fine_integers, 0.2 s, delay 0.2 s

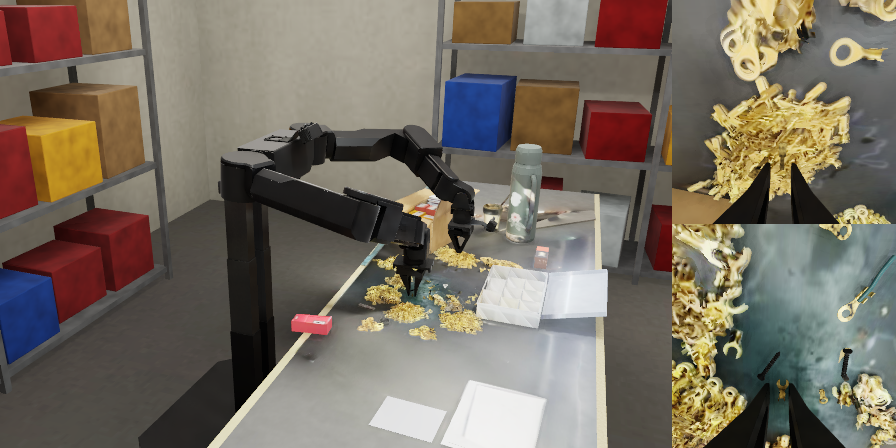R 527 -39 12, 0 1 -100, 100 8 0, 14. L 596 251 39, -1 0 -100, 0 -100 0, 15. Base. Camera 922 -1602 792, -35 87 -34, 93 37 0
52676,-3927,1220,-21237,-23085,-90,1441,59626,25141,3924,31380,1,-89,1507,0,0,0

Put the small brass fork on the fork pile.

52835,-4468,664,-21525,-22822,31,475,59625,25155,3930,31379,-17,-85,1489,0,-1,-5
